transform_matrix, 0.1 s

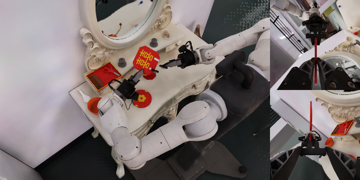R 344 22 393, 35 94 1, 58 -21 -79, 59. L 395 150 415, 13 -96 26, 59 -13 -80, 5. Camera -124 614 1357, 41 -33 -85, -63 -77 0
right matrix: 0.734 0.582 0.349 0.344 -0.280 -0.209 0.937 0.022 0.618 -0.786 0.009 0.393; gripper: 0.059
left matrix: -0.796 0.591 0.132 0.395 -0.258 -0.133 -0.957 0.150 -0.548 -0.796 0.258 0.415; gripper: 0.005

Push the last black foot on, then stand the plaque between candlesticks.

right matrix: 0.740 0.590 0.323 0.332 -0.315 -0.120 0.941 0.016 0.594 -0.799 0.097 0.420; gripper: 0.019
left matrix: -0.796 0.590 0.131 0.396 -0.257 -0.134 -0.957 0.150 -0.547 -0.796 0.259 0.415; gripper: 0.000
